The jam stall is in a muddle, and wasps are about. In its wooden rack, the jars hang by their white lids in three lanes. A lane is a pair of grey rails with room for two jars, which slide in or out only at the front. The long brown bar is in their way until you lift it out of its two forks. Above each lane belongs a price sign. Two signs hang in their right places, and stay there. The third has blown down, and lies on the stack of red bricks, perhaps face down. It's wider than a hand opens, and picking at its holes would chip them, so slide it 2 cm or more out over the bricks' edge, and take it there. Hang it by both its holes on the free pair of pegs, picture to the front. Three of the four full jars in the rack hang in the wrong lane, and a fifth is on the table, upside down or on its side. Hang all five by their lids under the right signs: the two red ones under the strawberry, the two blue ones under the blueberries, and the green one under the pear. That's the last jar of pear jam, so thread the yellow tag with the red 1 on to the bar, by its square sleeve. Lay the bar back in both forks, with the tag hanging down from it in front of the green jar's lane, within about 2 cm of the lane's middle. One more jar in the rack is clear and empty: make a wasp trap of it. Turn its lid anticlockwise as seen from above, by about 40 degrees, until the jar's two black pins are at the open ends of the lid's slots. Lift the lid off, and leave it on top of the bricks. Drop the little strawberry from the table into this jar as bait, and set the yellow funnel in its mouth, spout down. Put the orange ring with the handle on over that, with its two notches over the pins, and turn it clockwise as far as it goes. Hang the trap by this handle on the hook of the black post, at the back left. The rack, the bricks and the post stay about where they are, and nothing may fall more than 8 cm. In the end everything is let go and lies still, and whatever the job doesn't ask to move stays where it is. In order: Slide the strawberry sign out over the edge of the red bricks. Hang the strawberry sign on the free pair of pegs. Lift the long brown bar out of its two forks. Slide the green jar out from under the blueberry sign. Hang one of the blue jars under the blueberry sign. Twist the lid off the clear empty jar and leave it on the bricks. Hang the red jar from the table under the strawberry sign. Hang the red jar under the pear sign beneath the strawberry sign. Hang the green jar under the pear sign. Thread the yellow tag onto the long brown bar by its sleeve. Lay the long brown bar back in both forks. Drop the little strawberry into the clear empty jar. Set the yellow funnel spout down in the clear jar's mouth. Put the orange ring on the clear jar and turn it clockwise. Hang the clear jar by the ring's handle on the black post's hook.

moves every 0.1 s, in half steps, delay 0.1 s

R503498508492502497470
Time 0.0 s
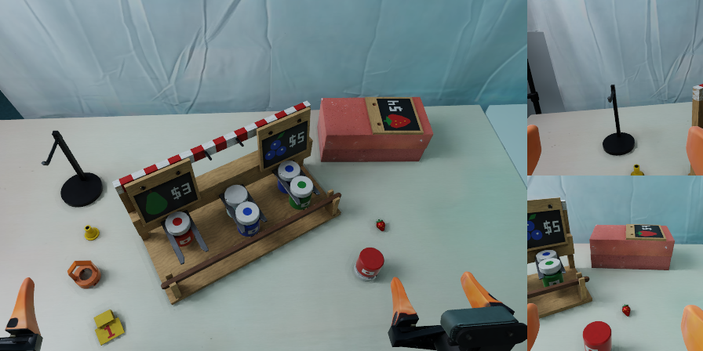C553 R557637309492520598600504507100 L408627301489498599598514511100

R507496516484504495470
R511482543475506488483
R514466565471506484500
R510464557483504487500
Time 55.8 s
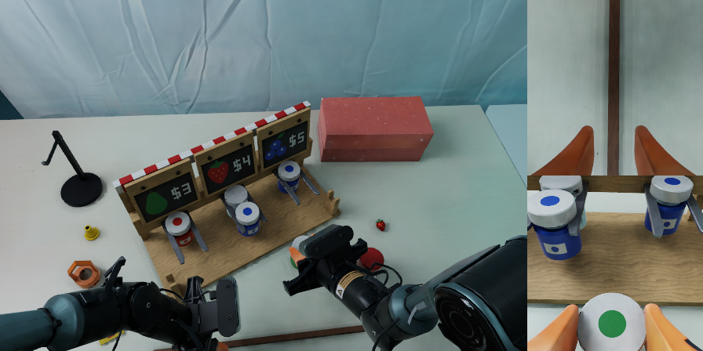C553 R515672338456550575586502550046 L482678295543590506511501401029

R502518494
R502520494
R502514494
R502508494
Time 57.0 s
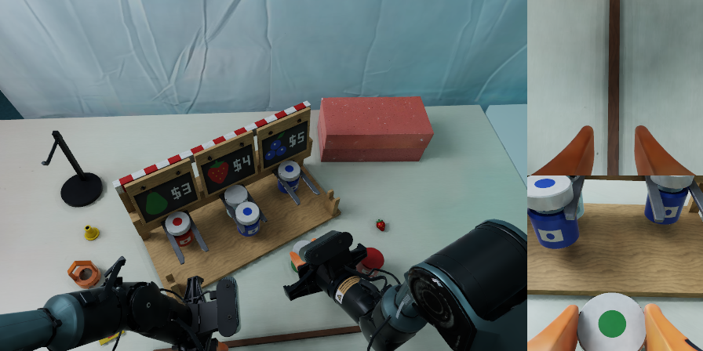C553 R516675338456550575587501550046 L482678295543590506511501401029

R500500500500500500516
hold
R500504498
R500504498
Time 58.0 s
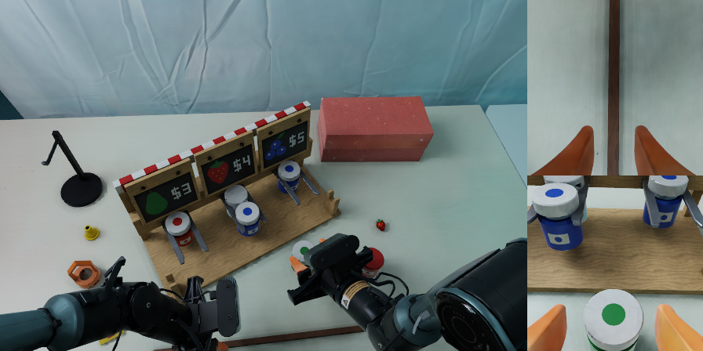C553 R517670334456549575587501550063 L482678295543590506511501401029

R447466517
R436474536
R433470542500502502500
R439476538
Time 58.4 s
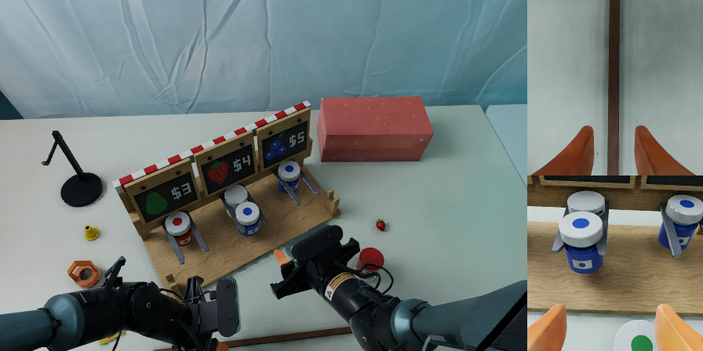C553 R507663336456549575586500551063 L482678295543590506511501401029

R448486533
R456490527
R465492522
R469492518
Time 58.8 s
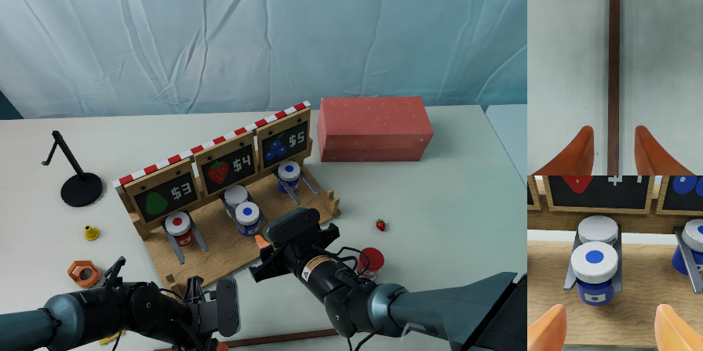C553 R501662341456550575586500550063 L482678295543590506511501401029

R473492514
R475492512
R477492513
R479492513
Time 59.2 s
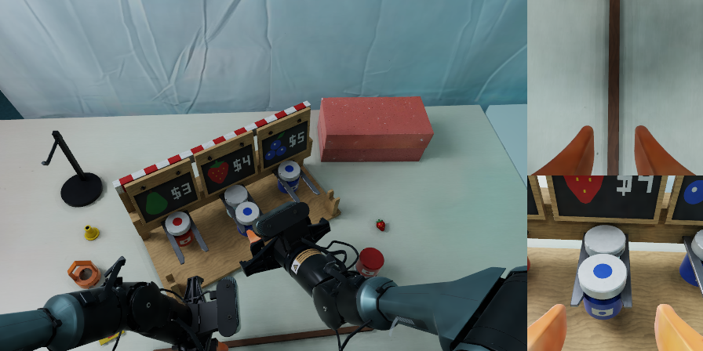C553 R497661343457550575587500550063 L482678295543590506511501401029

R479492513
R481494511
R486494507
R490496503
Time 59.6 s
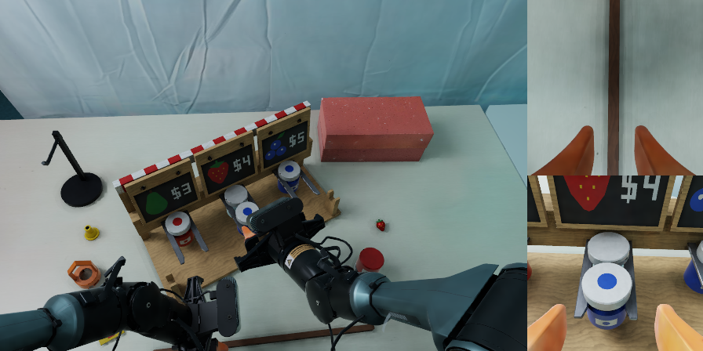C553 R495661344457550575587500550063 L482678295543590506511501401029

R492496503
R492496503
R492496503
R494496502
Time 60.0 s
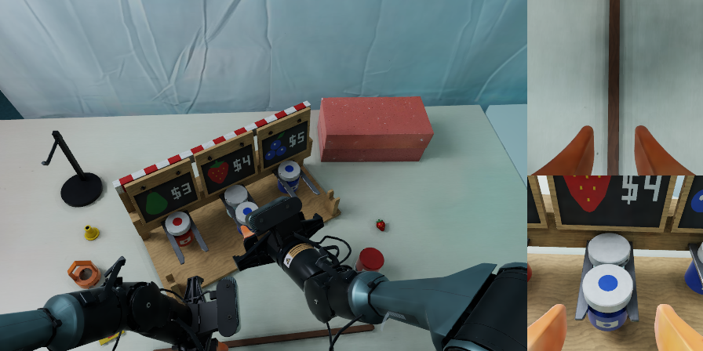C553 R495660344457550575587500550063 L482678295543590506511501401029

R496498502
hold
hold
hold
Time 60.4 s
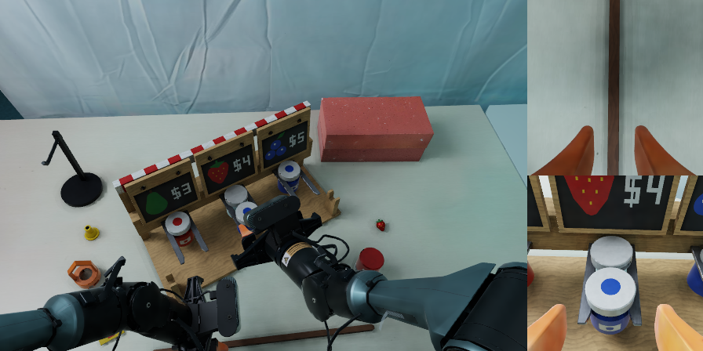C553 R494660345457550575587501550063 L482678295543590506511501401029

hold
R491510513
R484518527
R484516525
R484510525
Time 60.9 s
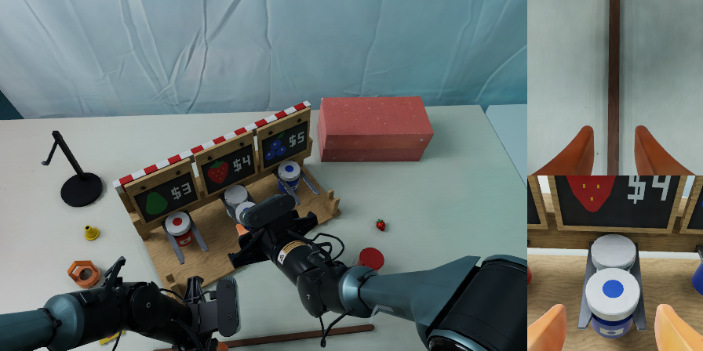C553 R492663346457551574586500550063 L482678295543590506511501401029

R488506525502500502500
R488506525
R490504523
R493504520
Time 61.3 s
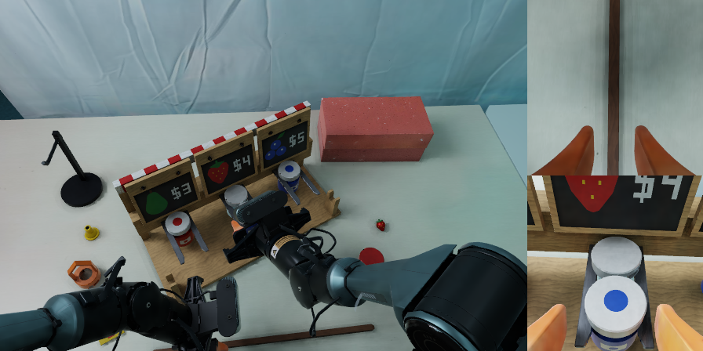C553 R490665349457552574586500551063 L482678295543590506511501401029

R495502520
R495502520
R495500520
R495498516
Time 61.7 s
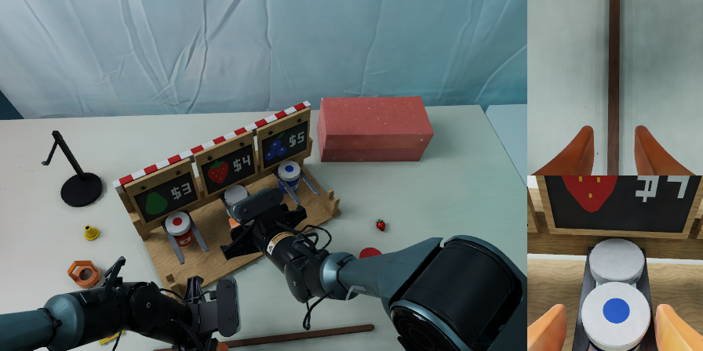C553 R488667352457552574586500551063 L482678295543590506511501401029

R499496510
R501494508
R502492506
R502492506
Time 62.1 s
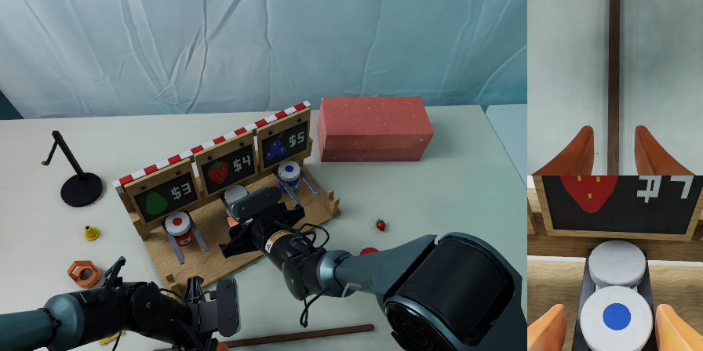C553 R488667353457552574586500551063 L482678295543590506511501401029

R502492506
R502494506
R502494504
hold
hold
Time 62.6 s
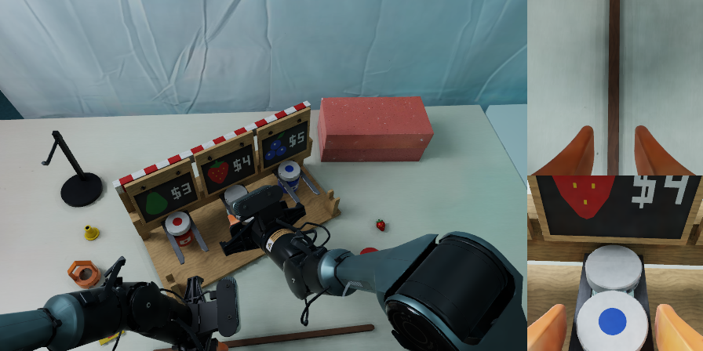C553 R488667353456551574586500550063 L482678295543590506511501401029

hold
R500500500502500500460
R500500500502498500460
R500500500500500500460
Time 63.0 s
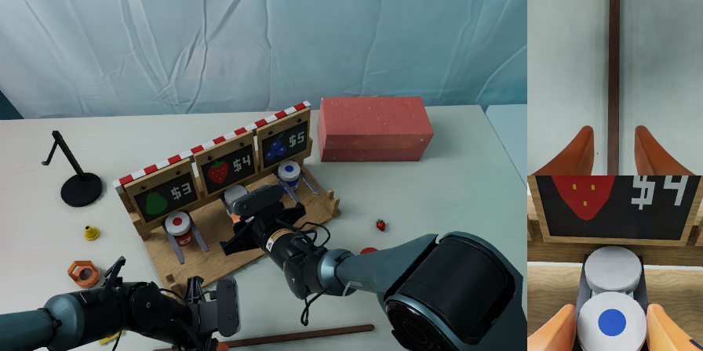C553 R488667354456550574586500550048 L482678295543590506511501401029

R500502498500500498460
R500502498500500498460
R500502498500500500460
hold
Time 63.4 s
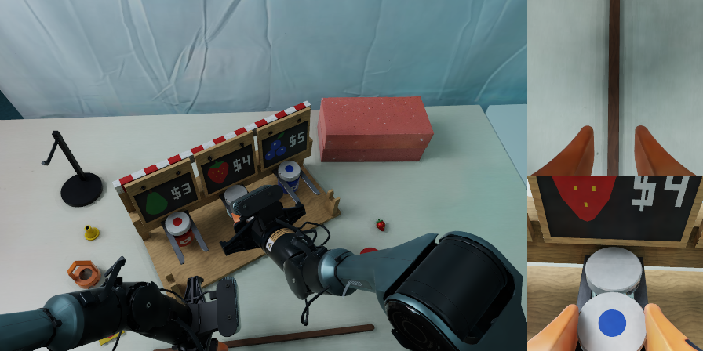C553 R488666354456550574586500551046 L482678295543590506511501401029

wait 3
R509500485
R518498471
R527498456
R534500446
R544488441
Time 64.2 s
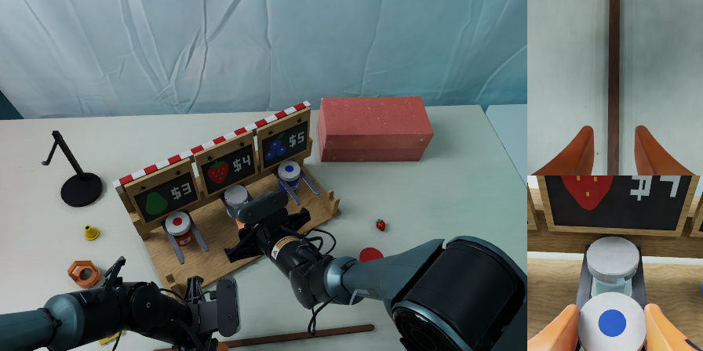C553 R491666349456550575586499551046 L482678295543590506511501401029

R552474437
R539474454
R550450497502500506490
R568434532503498508490
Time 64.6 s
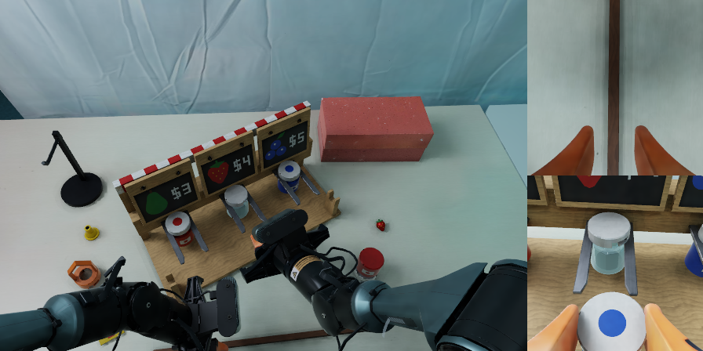C553 R498664341457551575586500551046 L482678295543590506511501401029

R581448545502496506490
R579474543502494502490
R574496539500494500490
R546498525
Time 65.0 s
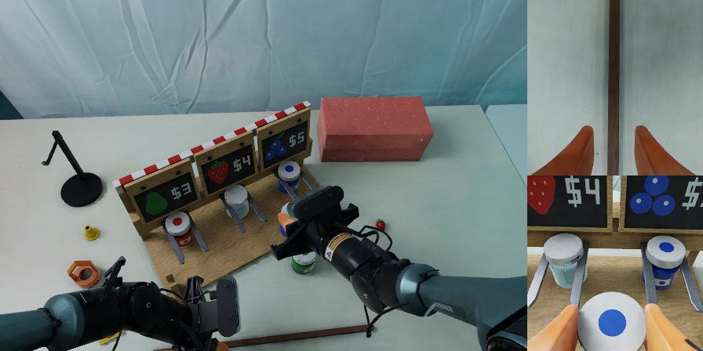C553 R511657348455548575586502551046 L482678295543590506511501401029

R541514521500498500490
R539524523
R541528525500500498490
R537528520
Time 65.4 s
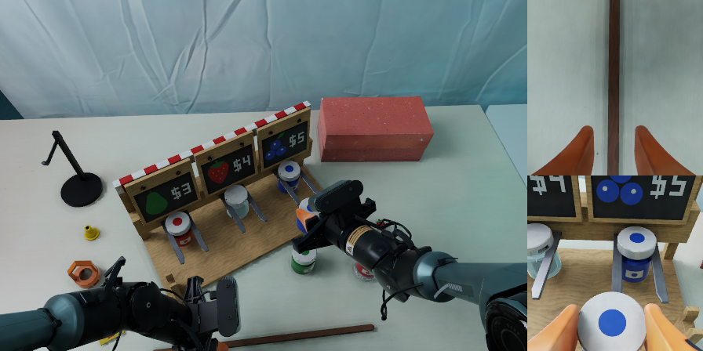C553 R519660352455549574586502551046 L482678295543590506511501401029

R525518514
R511512519502502500490
R501508520
R498506524
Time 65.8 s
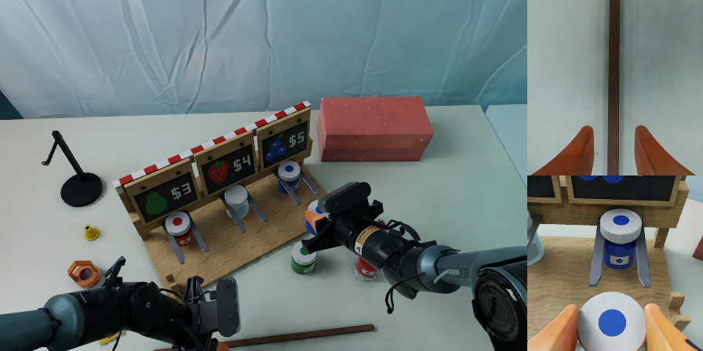C553 R523665354455551574586502551046 L482678295543590506511501401029

R498498524504502498490
R494492524
R490490523
R490494523
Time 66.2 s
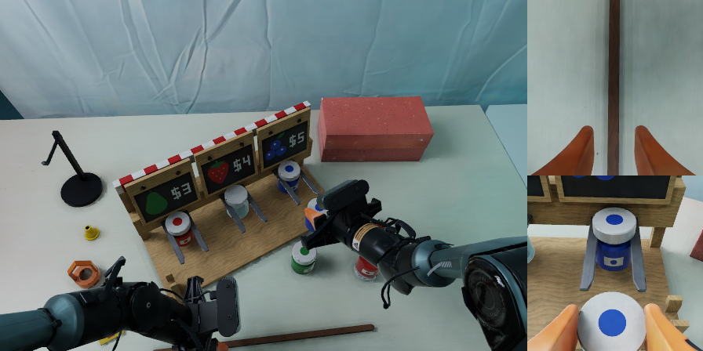C553 R523666356456550574587501550046 L482678295543590506511501401029

R491496521
R495496516
R499496510
R499496508
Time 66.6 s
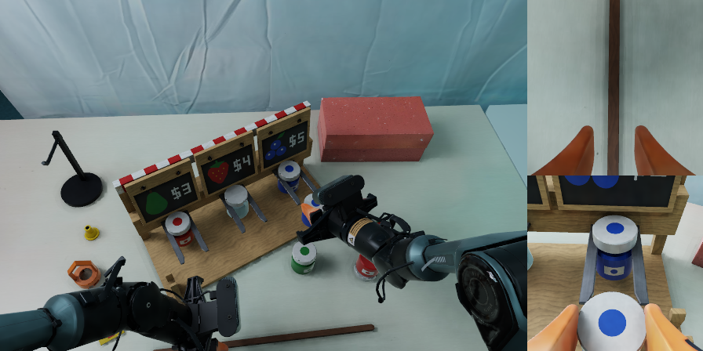C553 R521666358456550575587501550046 L482678295543590506511501401029

R499496508
R501496508
R501496508
R500496506
hold
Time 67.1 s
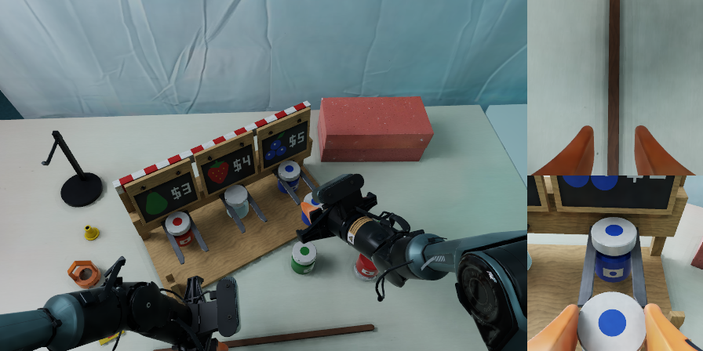C553 R521666359456550575587501550046 L482678295543590506511501401029

hold
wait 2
R496500504
R493500510500498498490
R493502510
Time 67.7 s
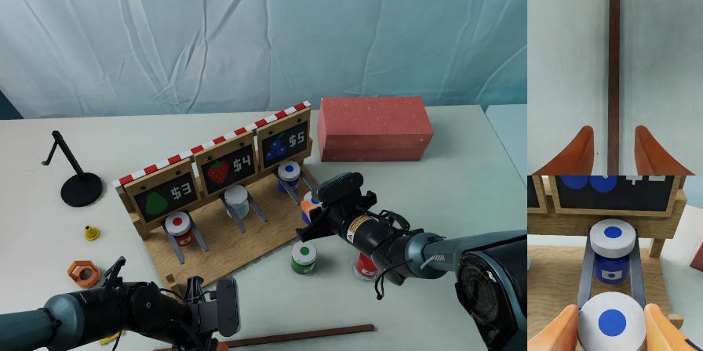C553 R521665360457550575587500550046 L482678295543590506511501401029

R493502510
R491502509
R491502509
R489500511
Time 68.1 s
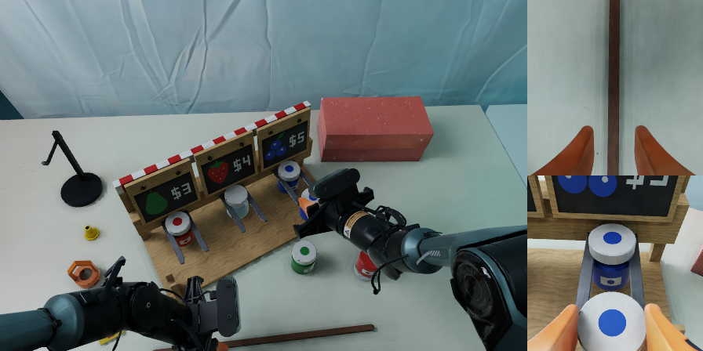C553 R520665362457550575586499550046 L482678295543590506511501401029

R489500511
R491500509
R493500512
R493498514
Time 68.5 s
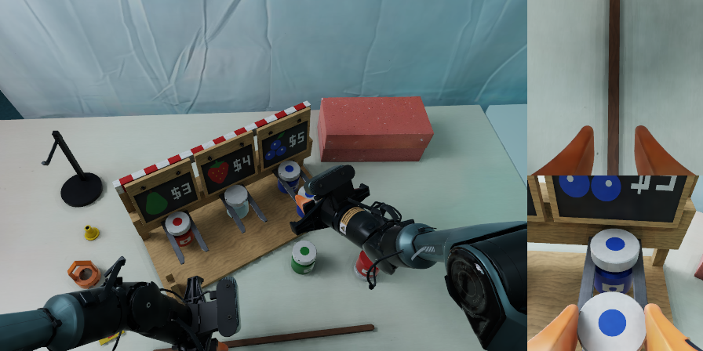C553 R518666364456551574586499551046 L482678295543590506511501401029

R493498514
R493498514
R491498513
R491498511
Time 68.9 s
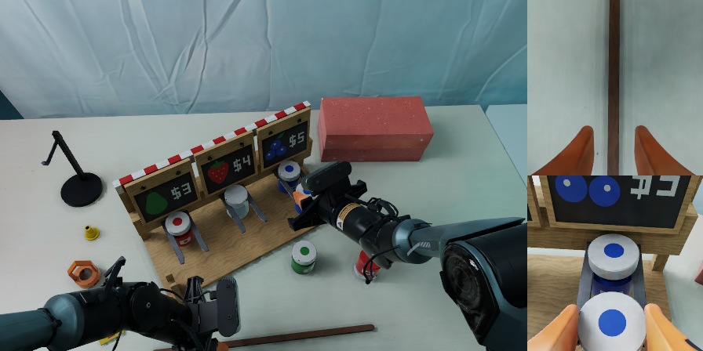C553 R517666366457551574586498551046 L482678295543590506511501401029

R491500511
R491500513
R493500512
R493502512
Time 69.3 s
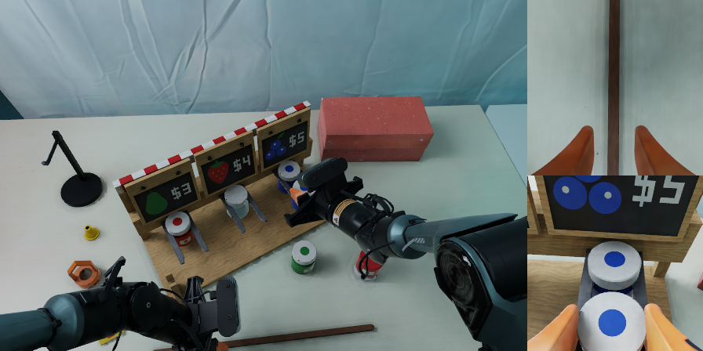C553 R516666368456551574586498552046 L482678295543590506511501401029

R493504512
R495502508
R498502504
hold
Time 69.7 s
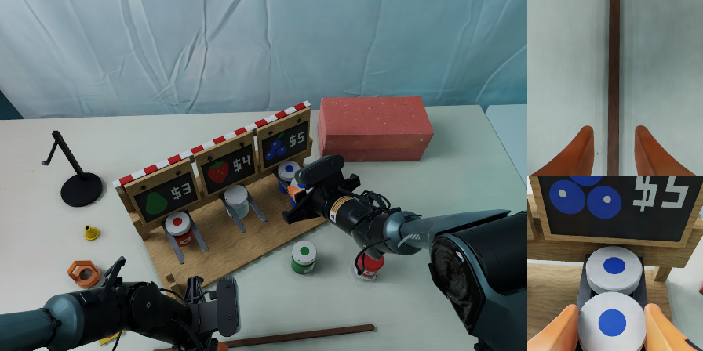C553 R515666369456551574586498552046 L482678295543590506511501401029

hold
R500500500500500502519 L503482484502502496500
R500500500500500502519 L506466468503504492500
R511494481500500502517 L505454456503504490500
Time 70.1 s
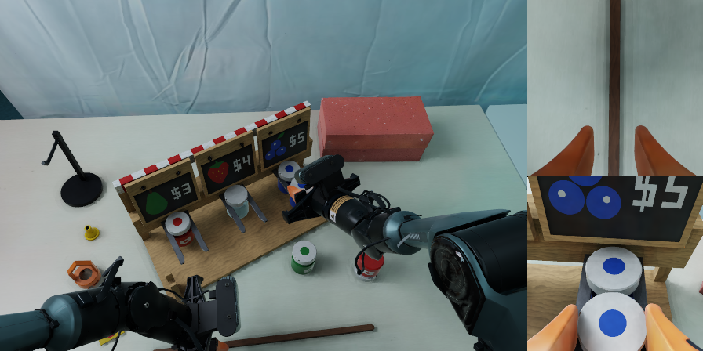C553 R515666370457551575586498551054 L482676295545589507511502401029

R521490459 L503456446501506492500
R510476439498504500500 L499474460
R494464430498506500500 L496492474
R488470443498506500500 L495504486
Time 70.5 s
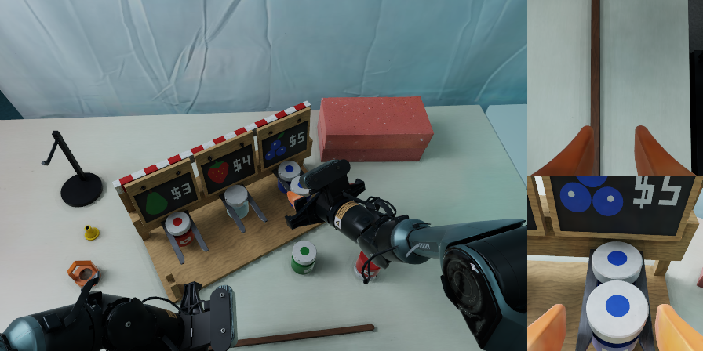C553 R516663364457550575586500550063 L484668290550587507509504400029

R467484460 L495506488
R446494470496502498500 L497506490
R430496473 L497506492
R451494483 L496504494
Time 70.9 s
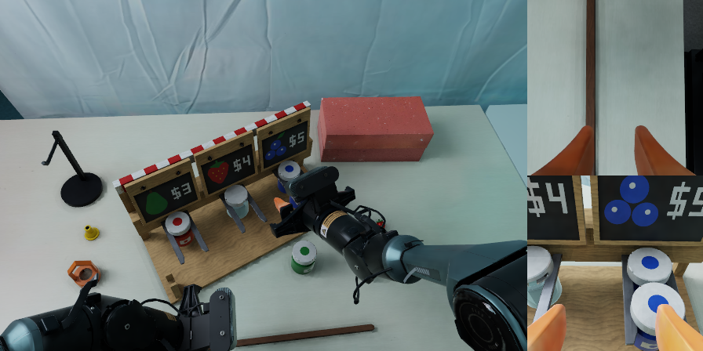C553 R508660358458550576587501549063 L483668289549587507509503400029

R453494489498500500500 L496504496
R452500491 L498502498
R448504491
R454510491498498496500
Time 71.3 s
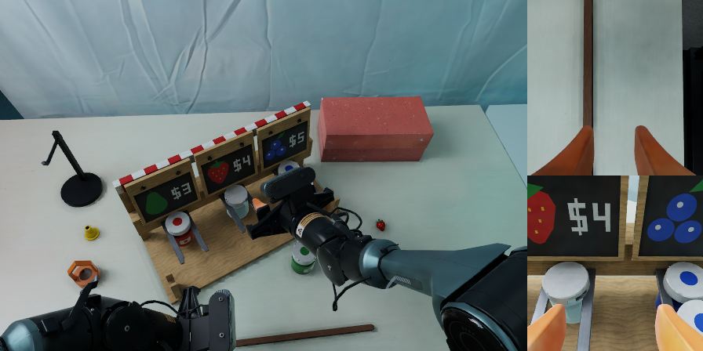C553 R497657356456549576587502549063 L483669288549587506509502400029

R464514492
R480514493
R484514493
R486512493
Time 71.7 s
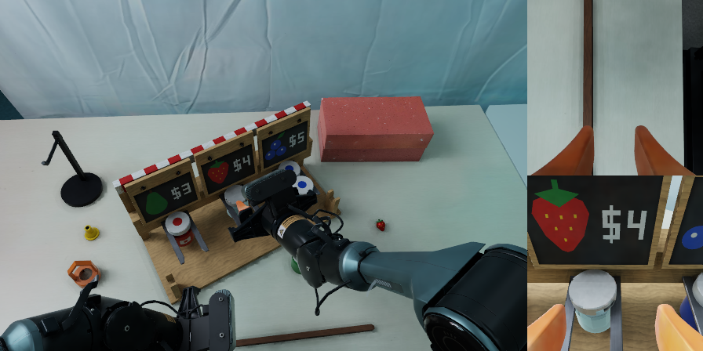C553 R492658355457549575587502549063 L483669288549587506509502400029

R484512495498496496500
R484512495
R484512495498496496500
R484512493
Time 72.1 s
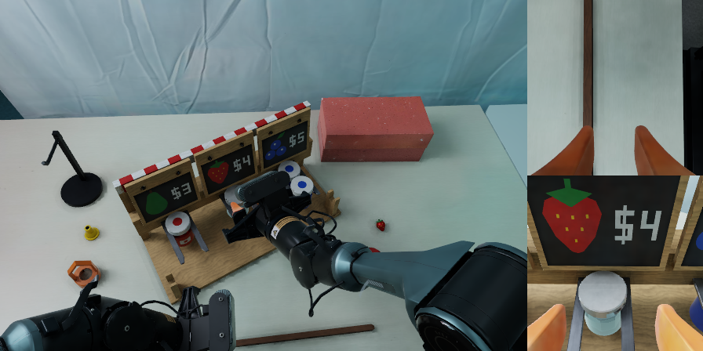C553 R490659355456549575587502549063 L483669288549587506509502400029

R488510495
R492510495
R498510496
R500510496
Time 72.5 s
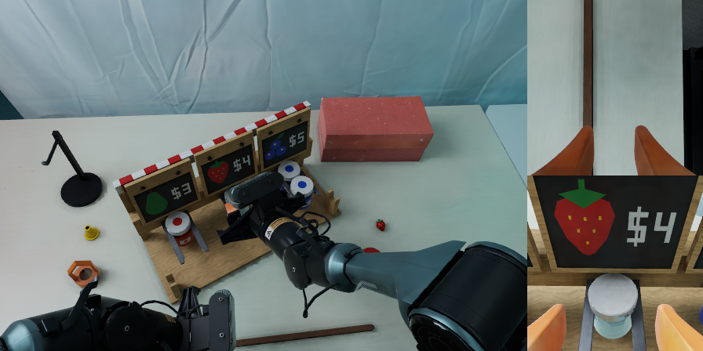C553 R487659355456549575587502550063 L483669288549587506509502400029

R502510496
R502510496
R502508496
R502508496
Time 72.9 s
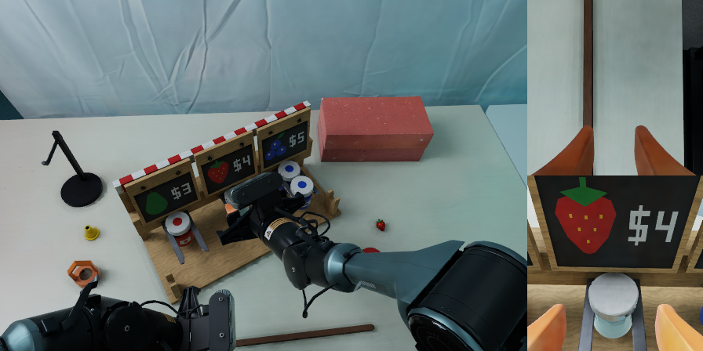C553 R487659355456550575587502550063 L483669288549587506509502400029

R502506498
R502504498
hold
hold
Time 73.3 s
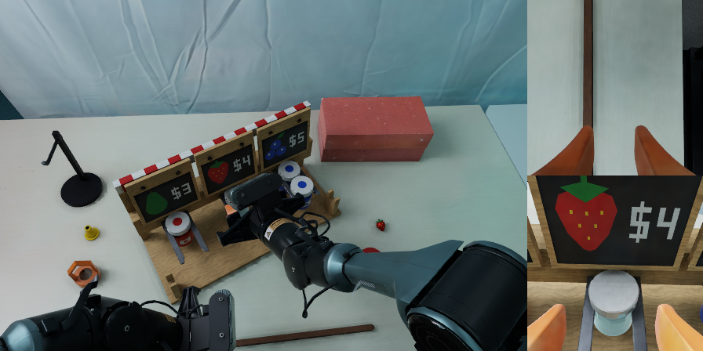C553 R487660355456550574586501550063 L483669288549587506509502400029

hold
R493512514
R486520527502500498500
R486514529
R486504533
R486498533506500502500
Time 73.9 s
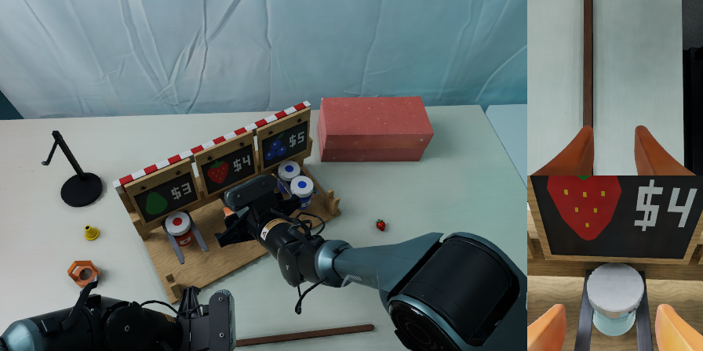C553 R486665356457553573586500551063 L483669288549587506509502400029

R486498533506500504500
R488498529504500504500
R488494527504502504500
R490492525504502504500
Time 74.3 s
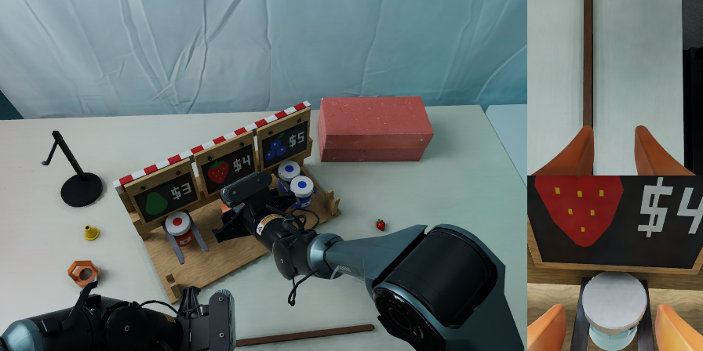C553 R484667360457552573586499551063 L483669288549587506509502400029

R490494523504502504500
R492498524
R493496520
R495492516
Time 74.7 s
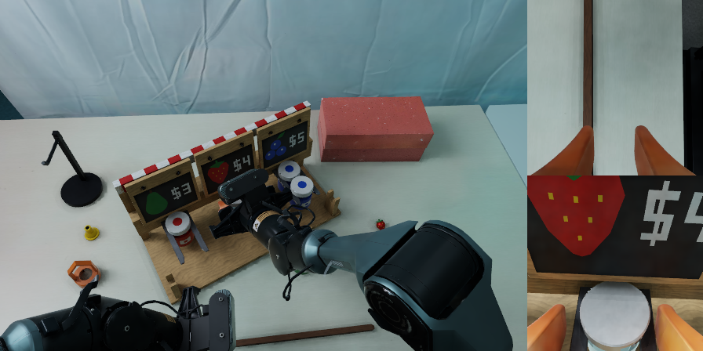C553 R483668362457552574586499551063 L483669288549587506509502400029

R497488512
R499488512
R499488510
R499490508
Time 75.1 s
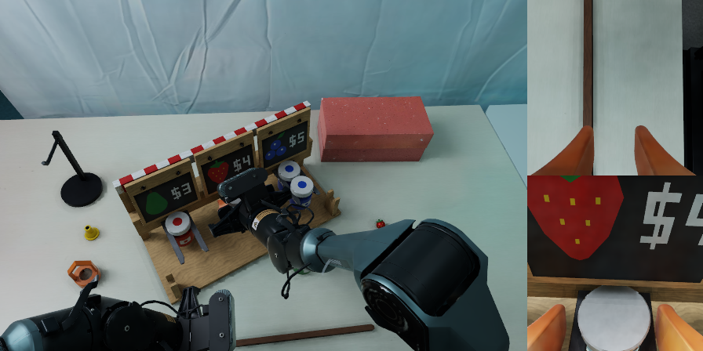C553 R482668363457552574586500551063 L483669288549587506509502400029

R498492506
R500494504
R500496502
hold
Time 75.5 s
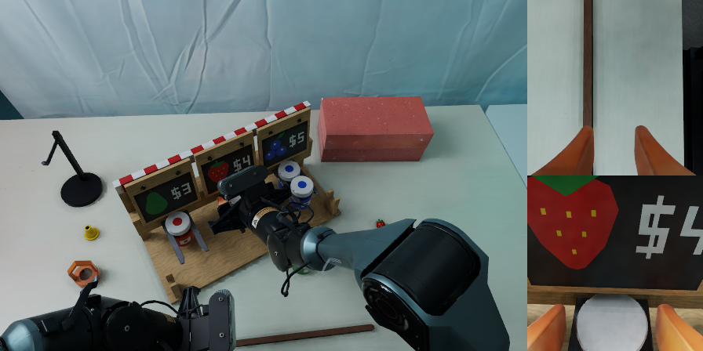C553 R482667364456551574586500551063 L483669288549587506509502400029

hold
hold
hold
R500500500500500500460
R500500500500500500460
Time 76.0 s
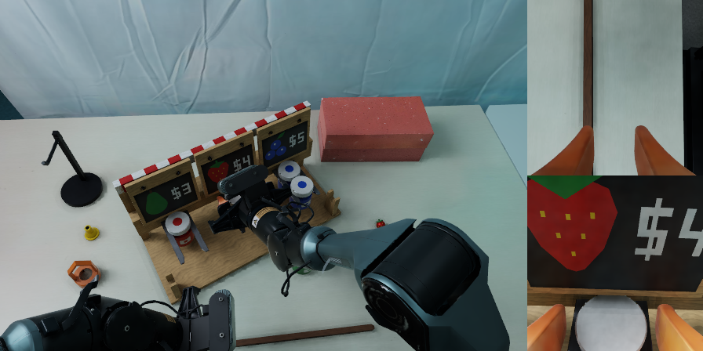C553 R482667364456550575586500550057 L483669288549587506509502400029

R500500500500500500460
R500500500500500500460
R500500500500500500460
R500500500500500500460
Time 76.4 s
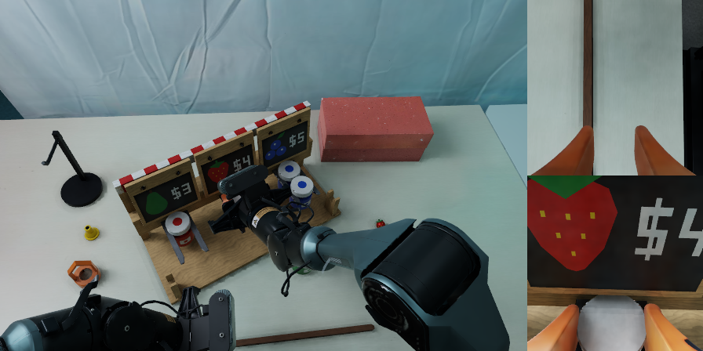C553 R482667364456550575586500550045 L483669288549587506509502400029

hold
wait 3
L500504506502496502536
L497508514504492506536
L494512534509482511522
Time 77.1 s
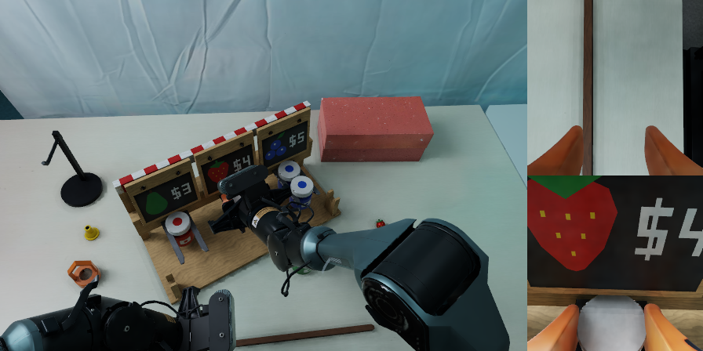C553 R482667364456550575586500550045 L483669288548587506509502400052

L494514556515474513500
R507498486 L497504572524466506500
R516496473 L501492578528464498500
R525498457 L507474573531468484500
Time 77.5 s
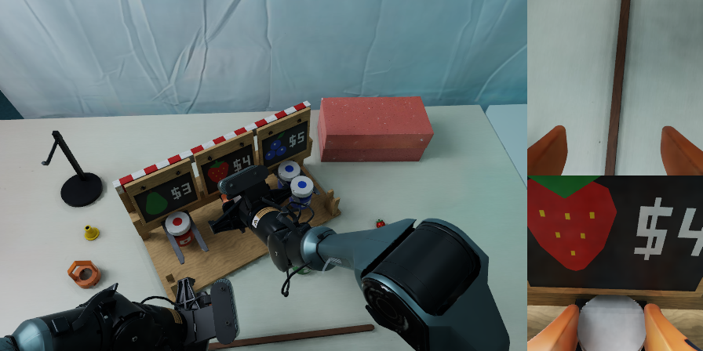C553 R483667363456550575586500550045 L481670296541589520522511403065

R532498446 L512462563530474474500
R534498444 L511454551528480466500
R534498442 L505448542527484462500
R534500442 L491448542527486460500
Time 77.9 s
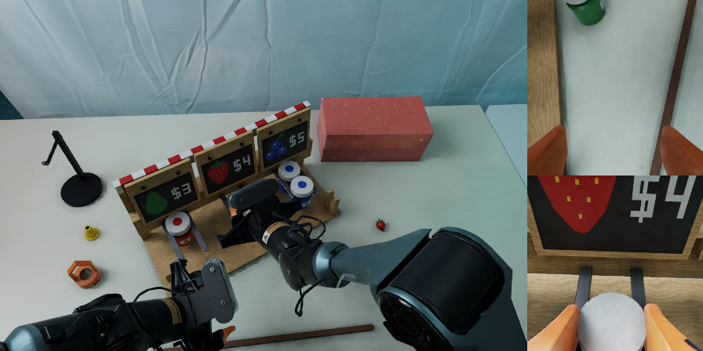C553 R487667356456550575586500550045 L483664305547579540537523410065

R534500442 L479448545529486462500
R538500434 L474456532527494460500
R541498428 L475462518523502457500
R523490419500496500490 L483482491509512460500
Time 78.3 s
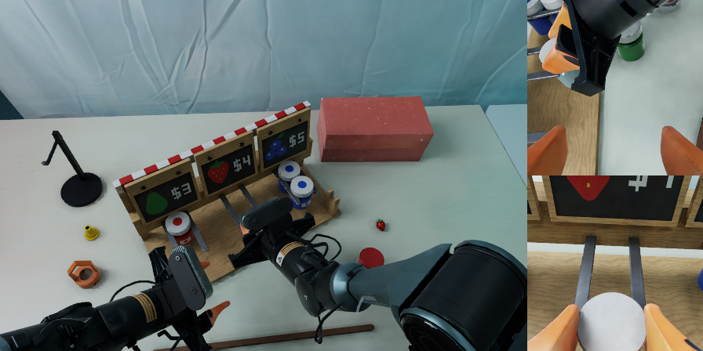C553 R493667346456550575586499551045 L479657312558561554549526417065

R501480416500490502490 L490498469496520466500
R487470421502488506490 L497508458490522473500
R477466424504486506490 L499514456487520479500
R471466424504484506490 L499518458485518483500
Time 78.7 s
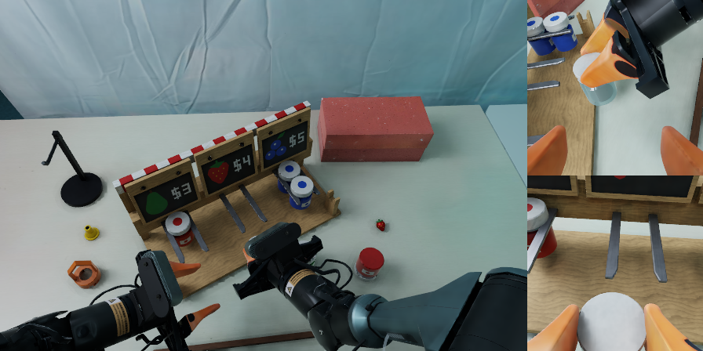C553 R493665333452551571583501555045 L477656309572549549546519413065

R469464424506482504490 L497522460481516485500
R481474449504488502490 L498518468485510489500
R483476451504488502490 L500514474489508491500
R483478449502488502490 L499510480490504493500
